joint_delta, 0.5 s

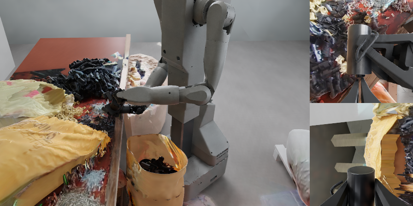R joints 13 -1 14 74 -109 21 48, 509 -168 142, 93 -27 23, 26 6 -96, 32. L joints 21 14 -46 -81 -21 35 60, 510 -114 149, 1 -55 -83, -100 -7 3, 4. Torso joints -179. Base. Camera 1213 1140 1189, -53 -63 -56, -77 64 0

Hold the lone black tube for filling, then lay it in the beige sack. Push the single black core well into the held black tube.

R499500503496499498502468 L499487506506487503502500
